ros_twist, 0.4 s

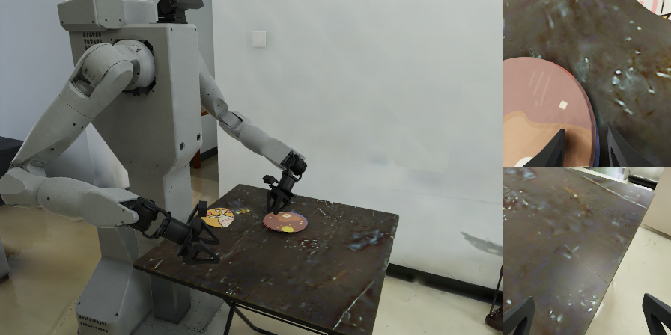R 388 -354 133, 78 35 -52, 41 -91 0, 89. L 402 132 22, -26 -66 -70, -85 50 -16, 34. Camera 766 -1130 677, -32 89 -34, 94 34 0

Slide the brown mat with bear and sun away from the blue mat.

right_twist: {linear: {x: 0.000, y: 0.000, z: 0.000}, angular: {x: 0.00, y: 0.00, z: 0.00}}
right_gripper: {position: 0.089}
left_twist: {linear: {x: 0.047, y: -0.035, z: -0.003}, angular: {x: 0.00, y: 0.00, z: 0.00}}
left_gripper: {position: 0.034}
